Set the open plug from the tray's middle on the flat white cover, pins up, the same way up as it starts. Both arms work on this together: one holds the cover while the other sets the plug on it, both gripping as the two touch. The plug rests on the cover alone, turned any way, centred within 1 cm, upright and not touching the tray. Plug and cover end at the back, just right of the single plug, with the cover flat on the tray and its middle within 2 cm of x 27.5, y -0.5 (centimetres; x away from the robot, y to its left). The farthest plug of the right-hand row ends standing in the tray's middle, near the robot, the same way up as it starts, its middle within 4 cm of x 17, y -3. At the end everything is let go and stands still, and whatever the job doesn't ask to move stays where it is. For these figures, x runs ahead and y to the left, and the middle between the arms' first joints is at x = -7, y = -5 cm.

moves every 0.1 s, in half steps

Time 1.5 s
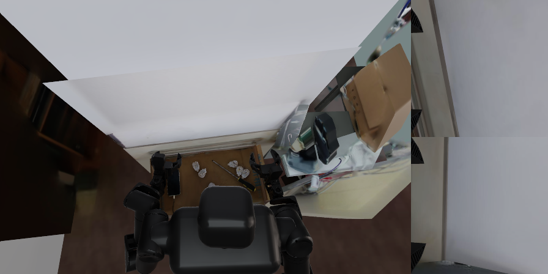C570 R569768337482524596598501518094e588749193 L453770334510556582599500488095e433762212

R480514487497488496469 L511512490498504500460
R462528475497476492470 L521524481498510500460
R455540468495466491474e586468505 L528532472496512501460e451460457
R455542466492460489487e595468516 L528538470494512503466e452458461
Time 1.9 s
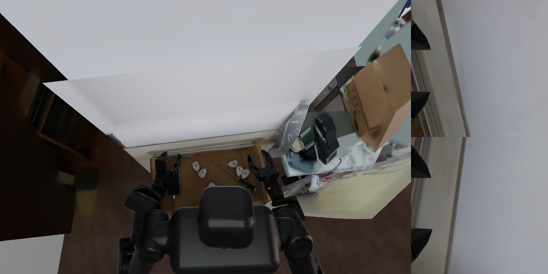C570 R563772333469526591594498533066e596746193 L457773331514556582599500483058e428758208

R455540466492458487500 L526538472496512503482
R457538468492460489500 L528536470496512501490
R457538468494460489500 L528536468494512501500
R457536470494460489500 L528534472496512501500
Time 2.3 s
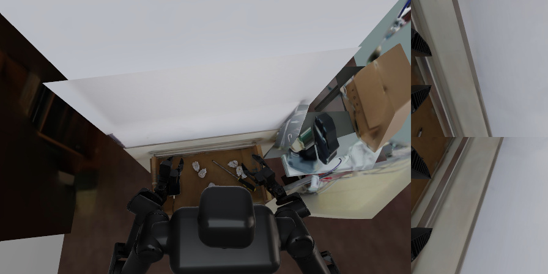C570 R553780326445534576579493560064e610742198 L462779326520558579597501475040e422751202

R455536470494460489500 L528534472496512501500
R455536470494460489500 L528536470494512501500
R455536470494460489500 L528534472496512501500e467470495
R455536470496460488500 L528534472496512501500e465470497
